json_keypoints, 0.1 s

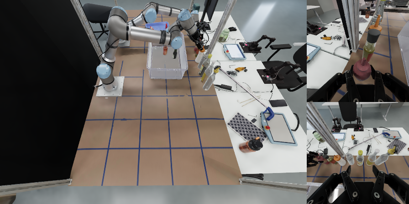R 823 -212 332, 64 0 -77, 1 -100 0, 75. L 941 150 103, 25 -67 -70, -94 -35 0, 54. Camera 436 -1116 995, -1 49 -87, 100 0 -1
{"right": {"points": [746.8, -212.3, 424.1, 822.8, -164.3, 331.4, 824.0, -259.3, 331.9]}, "left": {"points": [911.1, 229.9, 187.5, 905.7, 137.1, 103.0, 975.6, 163.0, 102.9]}}

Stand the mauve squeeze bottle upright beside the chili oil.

{"right": {"points": [746.9, -212.3, 424.2, 822.7, -164.2, 331.5, 823.9, -259.4, 332.0]}, "left": {"points": [911.2, 229.8, 177.6, 924.3, 144.0, 93.0, 956.9, 156.1, 93.0]}}
